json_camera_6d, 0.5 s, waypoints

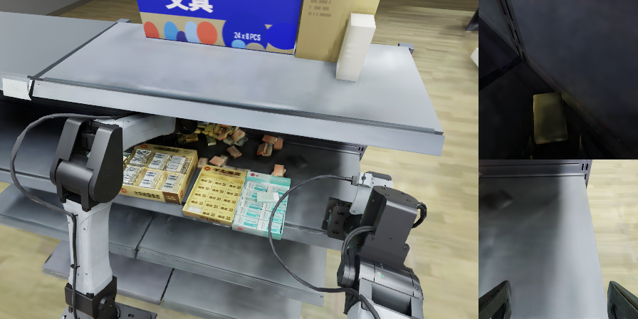R 234 100 546, 23 -24 94, 96 19 -19, 70. L -229 -113 852, -49 -10 87, 82 -41 41, 32. Camera 557, 0 -69 -72
{"right": {"position": [0.234, 0.100, 0.546], "rotation": [0.139, -0.952, -0.272, 0.963, 0.194, -0.187], "gripper": 0.070}, "left": {"position": [-0.229, -0.113, 0.852], "rotation": [-0.309, -0.908, -0.283, 0.816, -0.406, 0.411], "gripper": 0.032}}

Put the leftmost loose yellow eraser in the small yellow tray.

{"right": {"position": [0.234, 0.100, 0.546], "rotation": [0.139, -0.952, -0.272, 0.963, 0.194, -0.186], "gripper": 0.070}, "left": {"position": [-0.236, -0.112, 0.865], "rotation": [-0.316, -0.916, -0.248, 0.831, -0.393, 0.394], "gripper": 0.033}}
